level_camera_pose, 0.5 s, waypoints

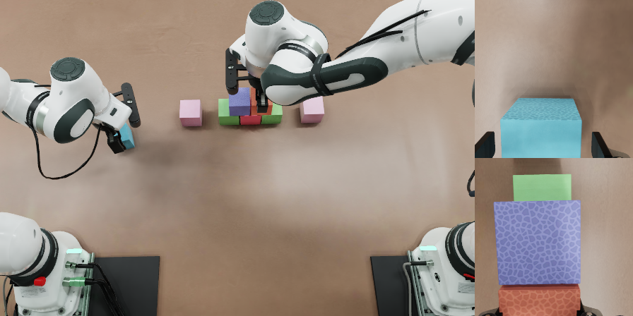R 57 935 526, 0 100 -1, -2 1 100, 57. L -362 993 441, 0 100 0, 29 0 -96, 89. Camera 1029, -1 94 35, 100 1 0
R514734382500600499498501600057 L410748360500600500529500404089

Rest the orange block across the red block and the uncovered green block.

R515734382500600499498501600089 L409748360500600500528500404047
